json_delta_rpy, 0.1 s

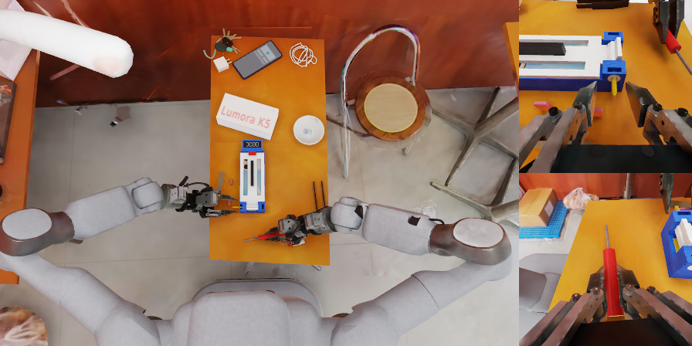R 266 -55 32, -12 74 -66, 99 16 0, 15. L 364 50 42, 0 -82 -58, -100 0 0, 36. Camera 118 -30 1391, 25 0 -97, -1 -100 0

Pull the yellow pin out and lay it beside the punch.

{"right": {"position": {"x": 0.1, "y": 0.5, "z": -2.5}, "grip": 0.00}, "left": {"rotation": {"roll": -0.5, "pitch": -0.2, "yaw": 0.0}, "grip": 0.00}}
